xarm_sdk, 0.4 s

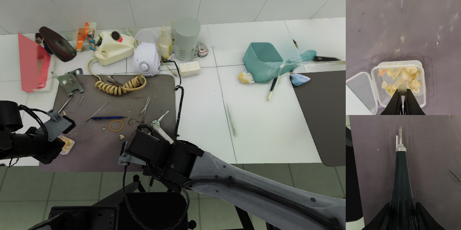R 191 140 35, 5 41 -91, 99 -12 0, 25. L 232 443 45, 12 11 -99, -50 -85 -16, 6. Camera 177 66 534, 31 -2 -95, -1 -100 1
right.set_servo_cartesian([191.0, 140.3, 34.7, -179.9, -24.4, 83.3])
right.set_gripper_position(218)
left.set_servo_cartesian([232.4, 443.3, 45.0, -170.8, -2.6, -30.9])
left.set_gripper_position(54)

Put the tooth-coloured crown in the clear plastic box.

right.set_servo_cartesian([185.8, 137.0, 21.4, -179.6, -23.5, 82.7])
right.set_gripper_position(0)
left.set_servo_cartesian([232.5, 445.5, 34.5, -171.4, -2.4, -30.8])
left.set_gripper_position(15)
